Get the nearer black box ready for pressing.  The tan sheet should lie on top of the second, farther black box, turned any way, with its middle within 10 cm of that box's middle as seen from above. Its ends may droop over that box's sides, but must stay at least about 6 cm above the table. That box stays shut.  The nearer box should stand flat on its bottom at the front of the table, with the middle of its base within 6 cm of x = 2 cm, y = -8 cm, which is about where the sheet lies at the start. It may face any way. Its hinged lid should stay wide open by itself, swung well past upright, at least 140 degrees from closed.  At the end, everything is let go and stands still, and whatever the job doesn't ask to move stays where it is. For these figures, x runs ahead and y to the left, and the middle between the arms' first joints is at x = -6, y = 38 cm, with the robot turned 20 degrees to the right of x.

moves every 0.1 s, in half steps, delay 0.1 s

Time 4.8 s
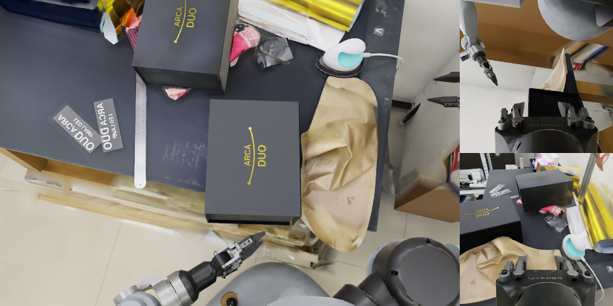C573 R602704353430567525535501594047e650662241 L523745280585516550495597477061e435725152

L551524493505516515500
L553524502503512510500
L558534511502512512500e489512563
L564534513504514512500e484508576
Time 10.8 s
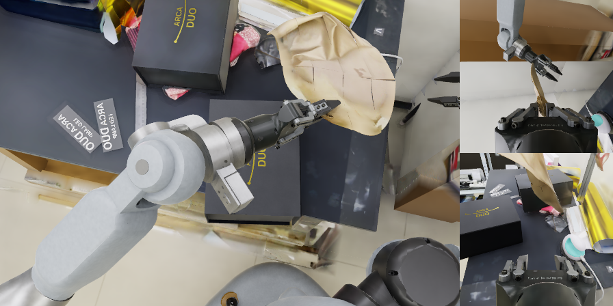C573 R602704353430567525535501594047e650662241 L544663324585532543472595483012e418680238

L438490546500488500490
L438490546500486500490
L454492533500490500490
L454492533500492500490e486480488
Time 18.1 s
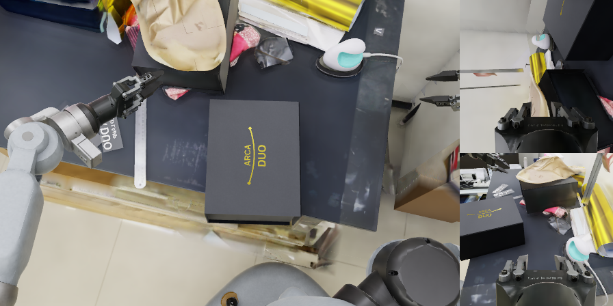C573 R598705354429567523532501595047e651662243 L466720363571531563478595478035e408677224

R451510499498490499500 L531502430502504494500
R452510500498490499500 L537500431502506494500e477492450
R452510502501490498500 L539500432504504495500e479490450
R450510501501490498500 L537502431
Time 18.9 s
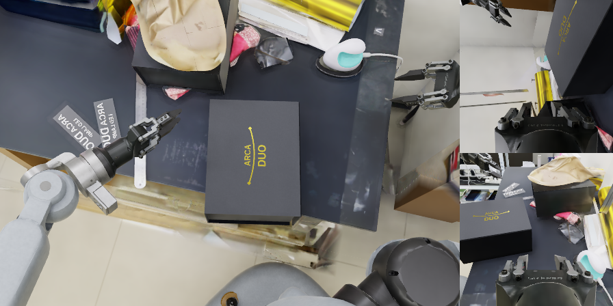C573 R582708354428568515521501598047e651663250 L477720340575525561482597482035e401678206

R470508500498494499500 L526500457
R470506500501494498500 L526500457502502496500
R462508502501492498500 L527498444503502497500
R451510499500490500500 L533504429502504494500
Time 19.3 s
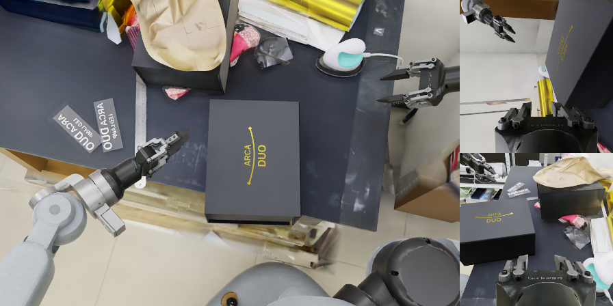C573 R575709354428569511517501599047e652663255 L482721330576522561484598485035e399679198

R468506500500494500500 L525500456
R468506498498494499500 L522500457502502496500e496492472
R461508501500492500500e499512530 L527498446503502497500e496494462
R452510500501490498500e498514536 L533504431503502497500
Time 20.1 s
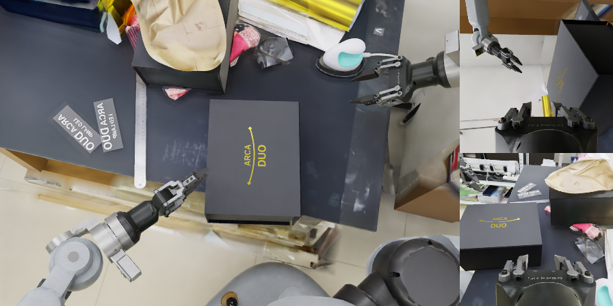C573 R562712355428570504507501600047e651664264 L491722311579517559488599489035e398680184

R470506499498494499500 L523502455
R470506500498494499500 L521498459502502496500
R461508501500492500500 L527498446503500497500
R452508500500490500500 L534504432502502494500
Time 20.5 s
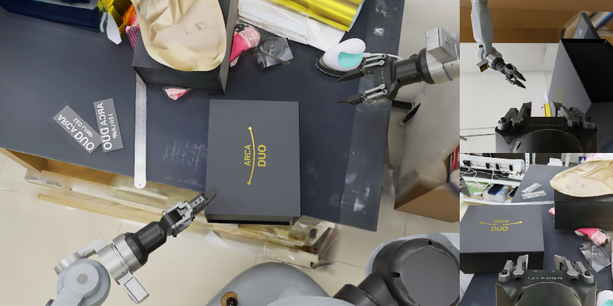C573 R554714355429570500501502600047e650664271 L496723299580513558490599491035e399680176

R470506499 L525498456
R487502499 L523502460502502496500
L529504449503500497500
L537508442502502494500
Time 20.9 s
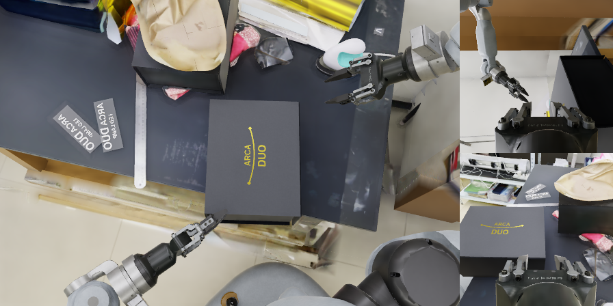C573 R549715355429571497498502600047e650664276 L502724289581510557493599493035e400681169

L547512454504502495500
L552522467504498495500
L545518475e510532496
L545524490500500496500e513542512
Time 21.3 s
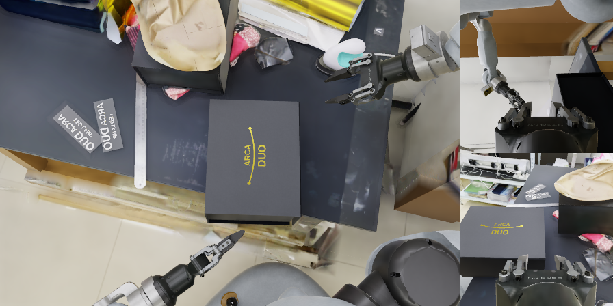C573 R549715355429570497498502600047e650664276 L510727281581507558495600495035e401684166

L550532510503498497500
L553536509502498496500
L528522505
L521518507501498498500
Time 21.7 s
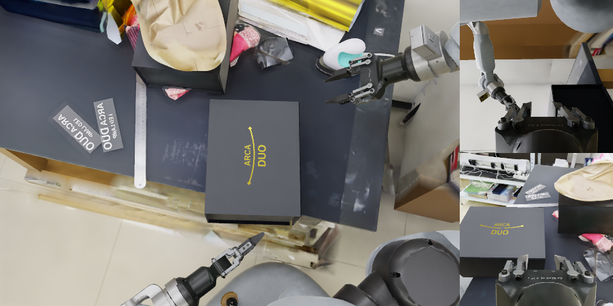C573 R549715355429570497498502600047e650664276 L521733280581504558498600496035e404694171

L523520512
L527520507501498498500
L518518508
L515514506
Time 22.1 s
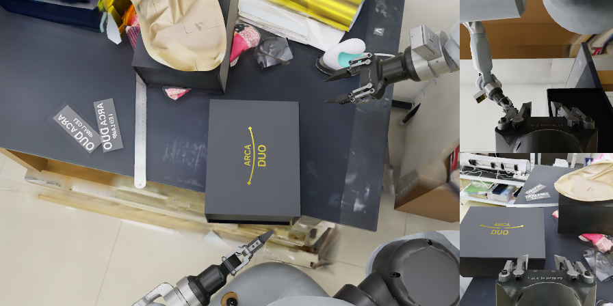C573 R549715355429570497498502600047e650664276 L525737282580503559499600497035e406699175

L510510506
L509510504
L509510504500498500500
L509508504
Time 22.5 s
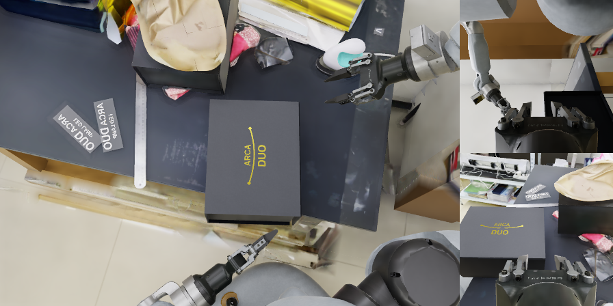C573 R549715355429570497498502600047e650664276 L528738283580502560499600497035e407701177

L507508503
L507508503
L506506502
L504504502
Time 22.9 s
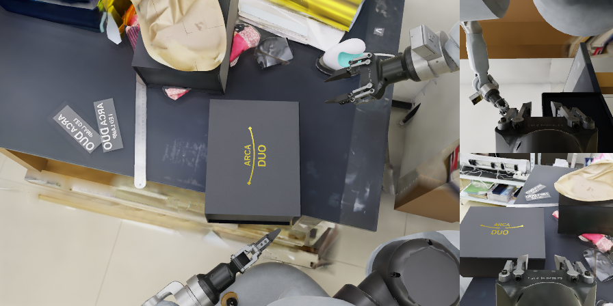C573 R549715355429570497498502600047e650664276 L530740283580502560500600497035e408703178

hold
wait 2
R501498503 L500502511
R501496507 L501500520
R502496505 L499498530
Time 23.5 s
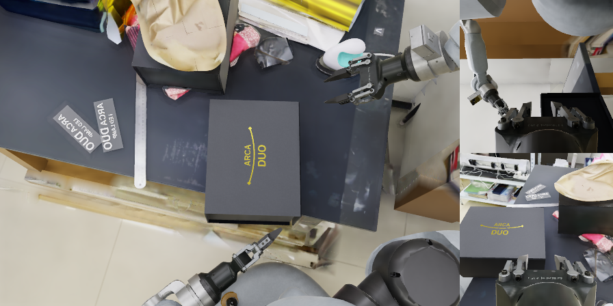C573 R549715355429570497498502600047e650664276 L530741284580502560500600497035e408704179

R503496503 L497496538
L499498540
L499498540
L496484524501498498500
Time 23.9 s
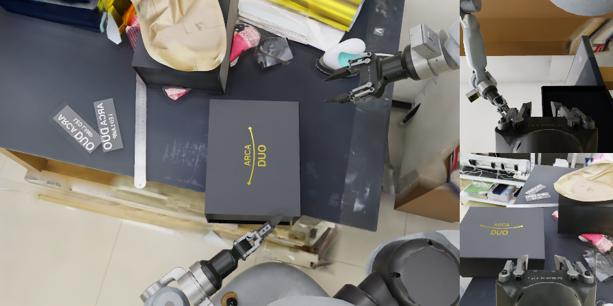C573 R549714355429570497498502600047e649664276 L531740291580502560500600497035e409705184

L495466511502498496500
L495458502501500487500
L491456501502500479500
L486450503501500470500
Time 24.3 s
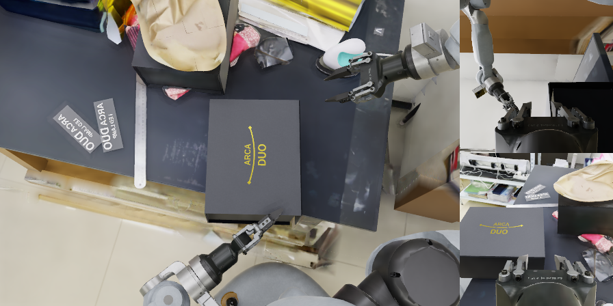C573 R549714356429570497498502600047e649664276 L530735293580499560504600497035e409705185

L481446503499500465500
L477446503500498463500e514520482
L473446502500498463500e516522483
L469450502498500462500
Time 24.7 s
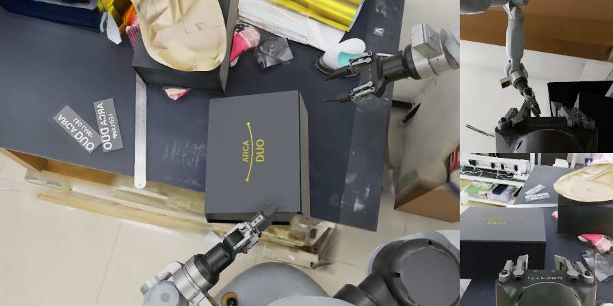C573 R549714356429570497498502600047e650664276 L528724293577480560528596497035e411708183

L466450503501500461500
L465454505501498461500
L464458504498498462500
L458458507500500463500
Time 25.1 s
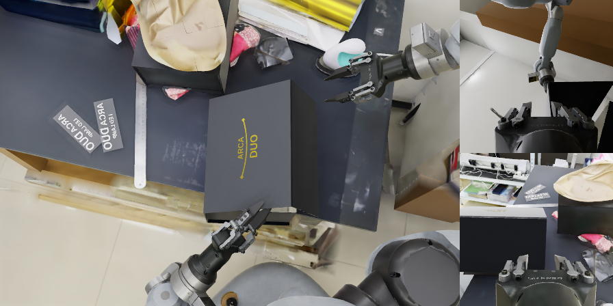C573 R549714356429570497498502600047e650664276 L521713293567457561556582496035e414712181

L455460510501500461500
L452464517501498461500
L452468521500498463500
L449472524500500463500
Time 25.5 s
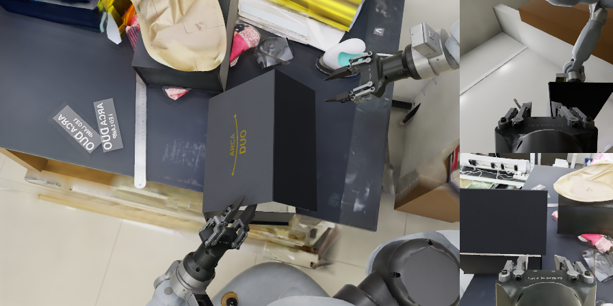C573 R549714356429570497498502600047e650664276 L513706295555442561575566496035e416715182

L445476523498500462500
R487512501 L443480522498498462500
R476524501 L444482520500498463500
R465534496 L466490514500498478500
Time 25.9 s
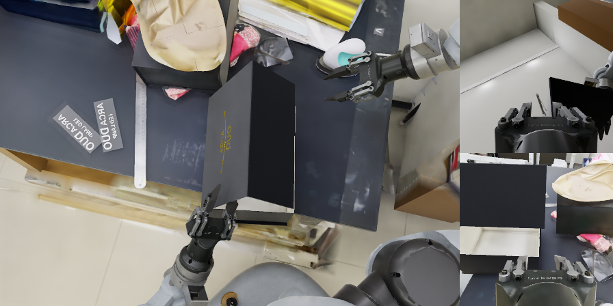C573 R548715356429570498499501600047e649664277 L501700299534429561592540495035e420720185

R463534496 L487498505e492490520
R466530494 L495500502e485482522
R479518493e496510509
R483514495e497510507
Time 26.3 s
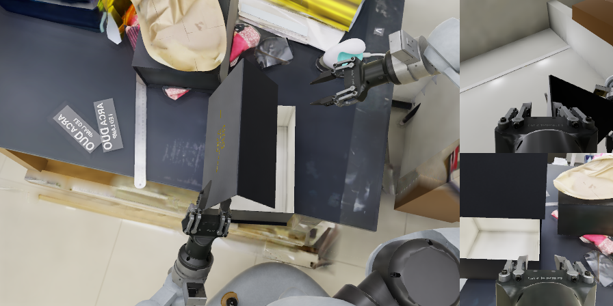C573 R542721357429570498498502600047e648664281 L499699300530427561594534495035e420719189

R482514497
R482516497 Le489486515
R484514496 Le488484519
R486512497
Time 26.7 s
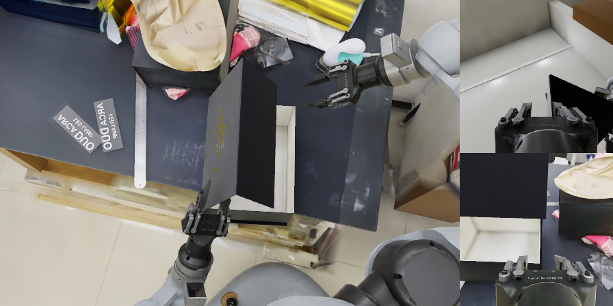C573 R539724357429570498498502600047e648665282 L498699301529427561594534496035e419718190

R489510495
R489508495
R489508495
R488508497
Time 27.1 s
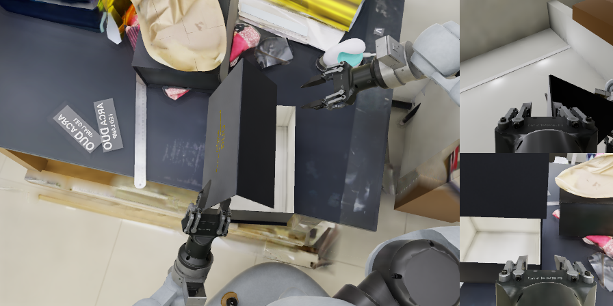C573 R538725356429570498498502600047e648665284 L499699301529427561594534496035e419718191

R491506496 Le493490512
R494504498 Le494490510
R497502497
R497502497
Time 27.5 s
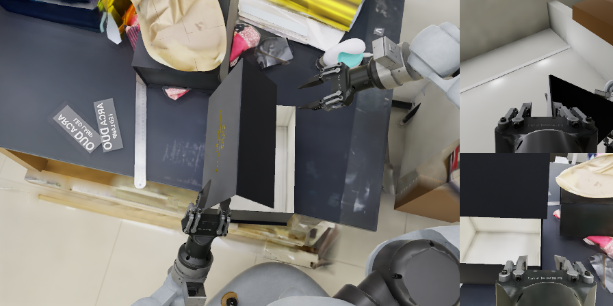C573 R537726356429570498498502600047e647665284 L498699301529427561594534496035e418717192

R496502498
R496502498
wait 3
R484514498 L496500500500504500500
R469528496500502500500 L489500500500506500500
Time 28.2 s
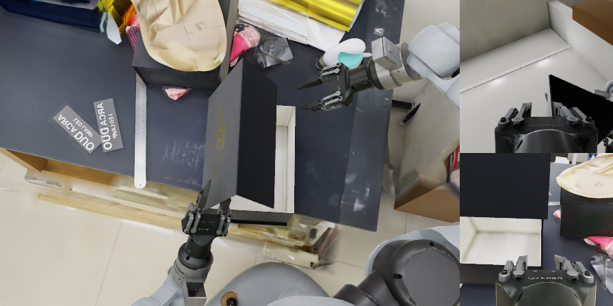C573 R536727356429570498498501600047e647664285 L498699301530427561594534495035e418716192

R456542493498502499500 L491500501
R451548493498502499500 L496502498
R466534493
R474530494
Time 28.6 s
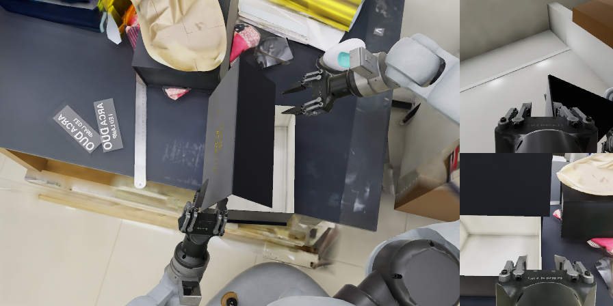C573 R528734356429570499500502600047e645664291 L497699301531427561594534494035e417715193

R474530500 Le494492508
R475530498 Le494490508
R487520499
R491516501
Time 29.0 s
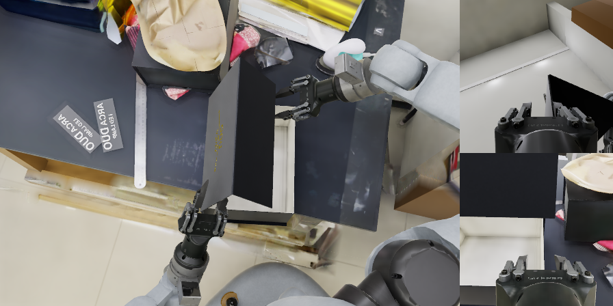C573 R522738356429570499500502600047e643663296 L497699300531427561594534493035e416714193

R490518503
R489518500
R494516500
R496512500
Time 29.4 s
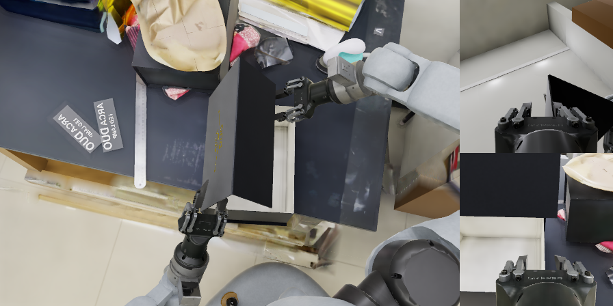C573 R520741356429570499500502600047e641662299 L497699300531427561594534493035e416714193

R495512502
R495512502
R497512501
R497510501
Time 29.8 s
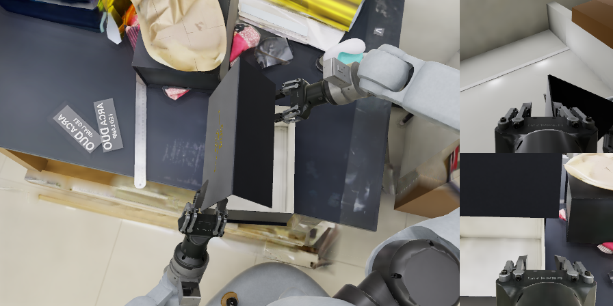C573 R518743356429570499500502600047e640662301 L497699300531427561594534493035e416714194

R499508502
R502506501
R504504502
R504504502
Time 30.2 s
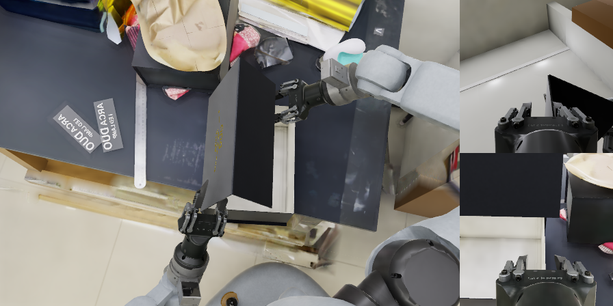C573 R517744356429570499500502600047e639662302 L497699300531427561594534493035e416714194

R504504502
R504504502
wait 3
R500500500500502500460 L500500500500500500486
R500500500500502500460 L500500500500500500486
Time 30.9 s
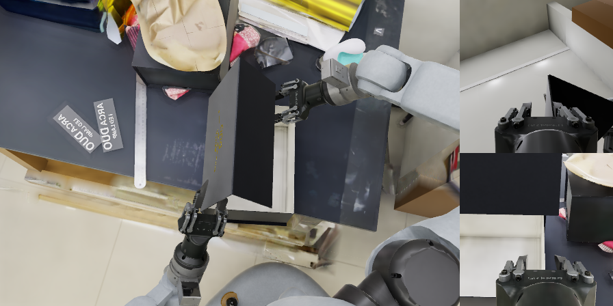C573 R517744356429570499500502600041e639662302 L497699300531427561594534493034e416714194

R500500496500500500465 L500500500500500500490
R499500497500500500485
hold
hold
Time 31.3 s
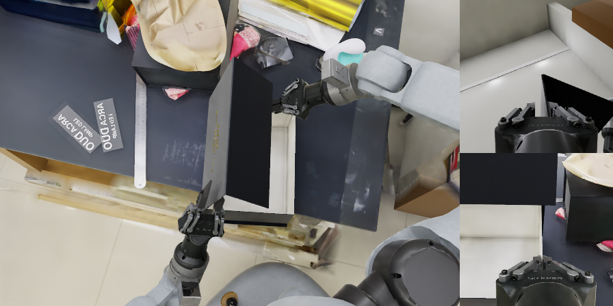C573 R517744357429570500501502600003e640662302 L497699300531427561594534493022e416714194

hold
R501500498 L495500502496500494500
L490502503493498491500
R512500498500502500498 L481500503486500481500
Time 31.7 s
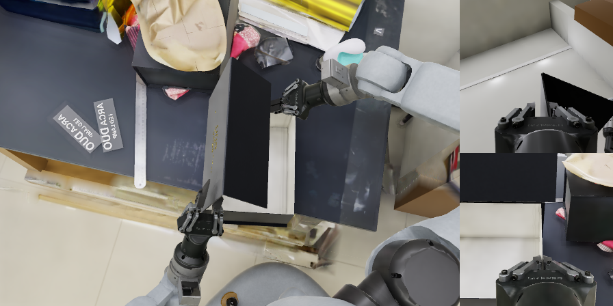C573 R517744356429570499501502600003e640662301 L496699301529427562595532493022e416714193

R523500497500504500498 L472500506481502473500
R540500497500508500498 L477500508480506470500
R552500500500512500498 L487502512480508470500
R562500502501514498498 L496502516479512472500
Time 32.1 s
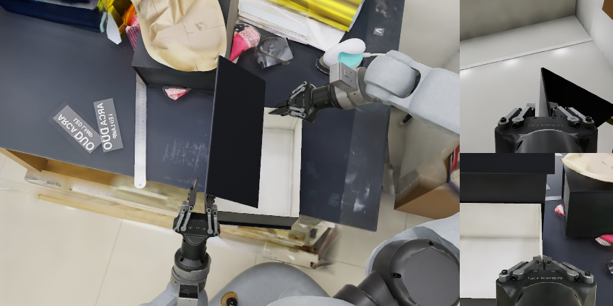C573 R521744355429570501503502600003e642662297 L491699303518431570598514490022e416714192

R569500500501514498498 L499502519478514474500
R569500500500514500498 L502504520478516476500e503508471
R569500500500516500498 L502508520478516476500e524538430
R567500500501516498498e520514426 L498510521478514474500
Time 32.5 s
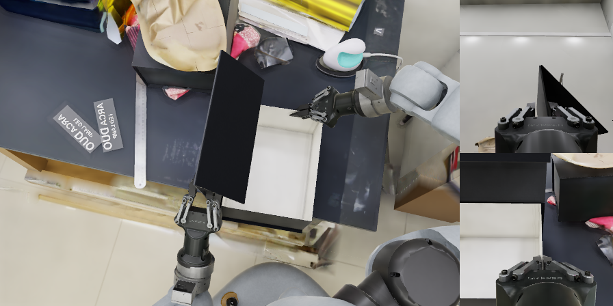C573 R534744354429570507512502599003e647663284 L491700308512441580598493479022e415713191

R567500500503516499498e516516424 L499510523478514474500
R565498501502516501498 L505512526479518476500e494494493
R565498499500514500498 L508512527479518478500e493492495
R565498499500514500498 L507516531478518480500
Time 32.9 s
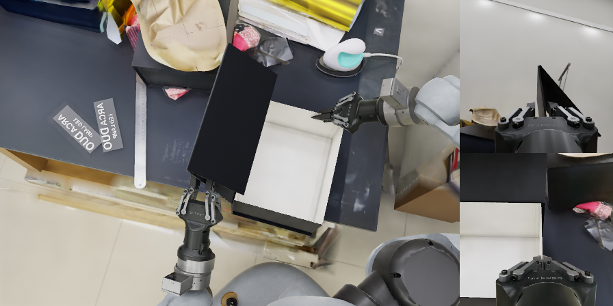C573 R549744353431571515524502597003e651665268 L491705315512456589590467471022e416715185

R565500501502514501498 L511516531480520481500
R565500499502514501498e501512435 L515520532479520483500e500500494
R565498499500514500498e498514436 L519524532477520482500e511514483
R566498501500516500498 L516524530478520480500
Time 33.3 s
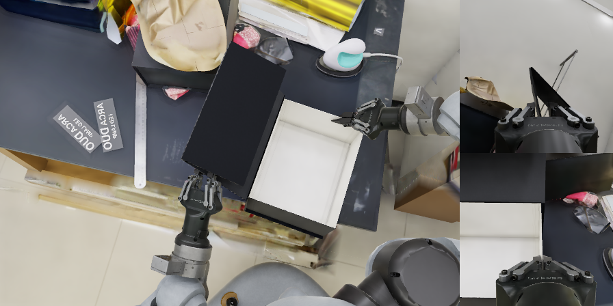C573 R561744352432570521531502595003e651665256 L494710322520469593579449466022e414713187

R566498503503516499498 L517524533480522481500
R566498501503516499498 L520526536479522483500e507508509
R565498499501514498498 L523526538478522485500e510512513
R563498500500514500498e491512453 L522530535479522483500
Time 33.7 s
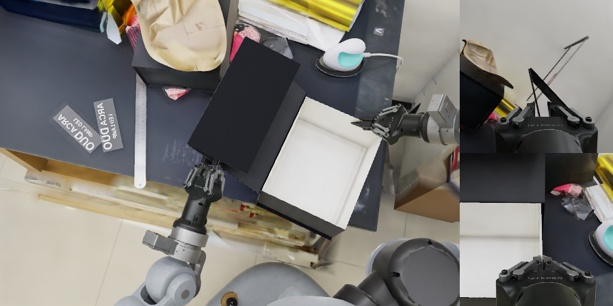C573 R572744350435570527540502591003e651665246 L499716329532482593565433465022e415713188

R558498500500514500498e490518455 L520530534479522483500
R549498503502512501498 L513534531477520482500
R542498504503510499498 L509534525477518482500
R528498505503506499498 L499538519477518482500
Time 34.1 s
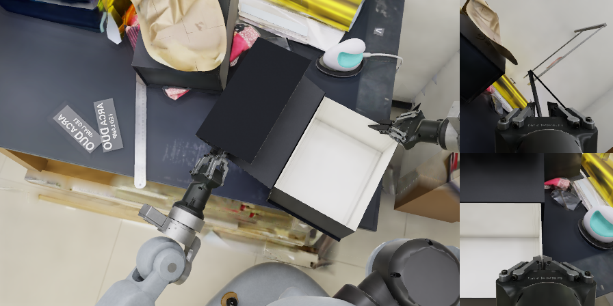C573 R582744349437570532547502588003e649667238 L503723335545493589549418469022e415713193

R519498506 L492540514478518480500
R512498507 L485544511478516480500
R508498506e498514495 L485544509478516480500
R508498508e496516494 L489542506479516478500e511510511
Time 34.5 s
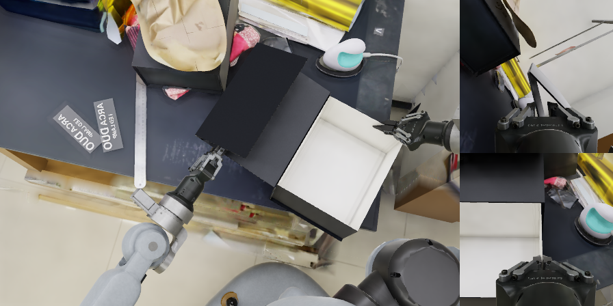C573 R584744349437570533548502588003e649667236 L504731336556499583533409477022e415712196

R506498507 L491538507482514480500e514514512
R506498507 L491530505488508487500
R505498504 L492526503489506489500
R503498503 L497520501490508487500
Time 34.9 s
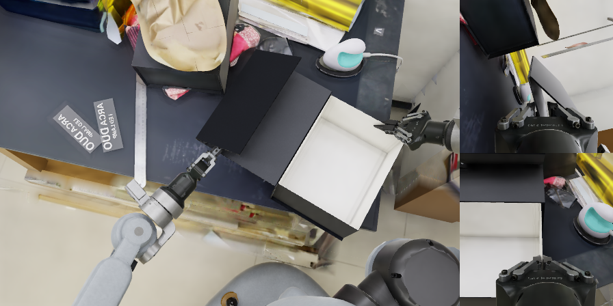C573 R585744349437571533548502587003e649668236 L503739337565502576518402487022e417714199

L498518504493508491500
L497516503494506493500
L497514503494504493500
L497508503498502495500
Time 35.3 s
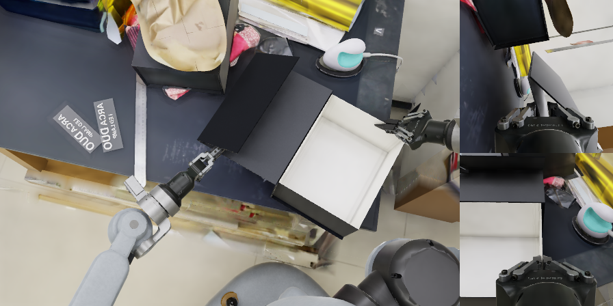C573 R585744350438570534549501587003e649669236 L503742337569502572510401492022e418714201

L497506501498502495500
L498508499496504494500
L500510500496504494500
L499508502
